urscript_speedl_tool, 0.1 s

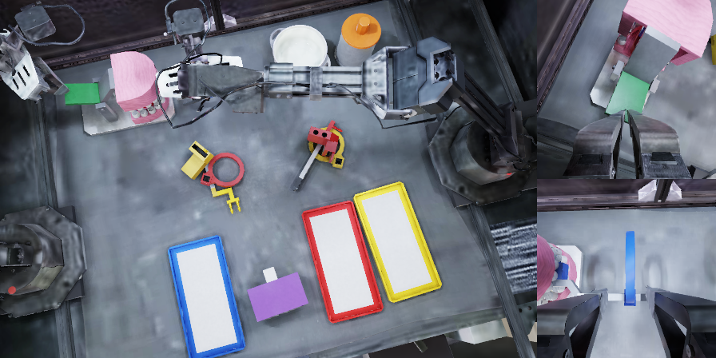R -133 773 399, -13 87 48, 98 3 22, 35. L -402 762 374, 41 91 8, 59 -19 -78, 0. Camera 887, 0 97 24, 100 1 0

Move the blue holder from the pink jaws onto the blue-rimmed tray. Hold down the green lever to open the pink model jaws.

speedl(in_tool([-0.001, -0.003, -0.002, -0.01, 0.00, -0.03]), a=5) # right
rq_move(133) # right
speedl(in_tool([0.000, 0.000, 0.000, 0.00, 0.00, 0.00]), a=5) # left
rq_move(255) # left
